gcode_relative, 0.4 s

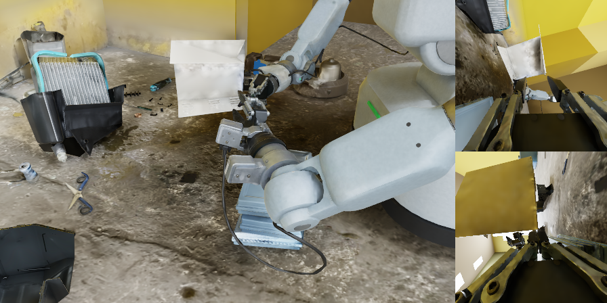R 366 -81 213, 59 80 -7, 1 -9 -100, 2. L 383 109 310, 26 -96 11, -22 6 97, 44. Camera 424 926 691, -2 -85 -52, -100 3 0

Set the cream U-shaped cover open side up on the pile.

T1 G91 G1 X0.1 Y-0.4 Z-0.3 A0.0 B0.0 C0.0 S0.0
T2 G91 G1 X9.7 Y-26.3 Z22.2 A-10.4 B7.0 C3.0 S52.5
